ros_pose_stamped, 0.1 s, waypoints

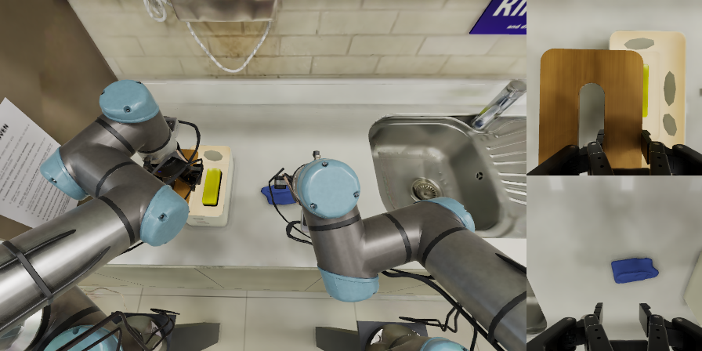R 373 -85 173, 47 -1 -88, 1 100 0, 50. L 372 216 139, 0 0 -100, 0 -100 0, 47. Camera 80 -9 755, 47 3 -88, 3 -100 -2
right_pose: {position: {x: 0.3727, y: -0.0852, z: 0.1727}, orientation: {x: 0.005, y: 0.970, z: -0.002, w: 0.243}}
right_gripper: {position: 0.0496}
left_pose: {position: {x: 0.3716, y: 0.2165, z: 0.1386}, orientation: {x: 1.000, y: -0.002, z: 0.001, w: 0.000}}
left_gripper: {position: 0.0469}

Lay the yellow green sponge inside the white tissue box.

right_pose: {position: {x: 0.3722, y: -0.0853, z: 0.1719}, orientation: {x: 0.005, y: 0.970, z: 0.000, w: 0.242}}
right_gripper: {position: 0.0504}
left_pose: {position: {x: 0.3889, y: 0.1672, z: 0.1233}, orientation: {x: 1.000, y: -0.006, z: 0.002, w: 0.001}}
left_gripper: {position: 0.0071}
